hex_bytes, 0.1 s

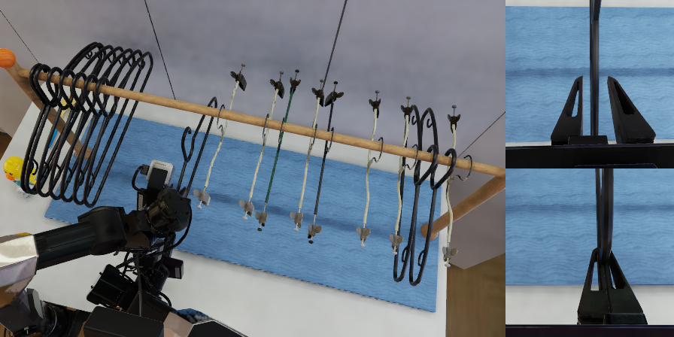R -184 895 241, 22 39 89, 97 0 -24, 4. L -163 808 325, 18 65 74, 97 -1 -24, 27. Camera 982, 0 91 42, 100 0 0

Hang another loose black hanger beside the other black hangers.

800800800800800800FFF7FF80080D8157F97FBFFF
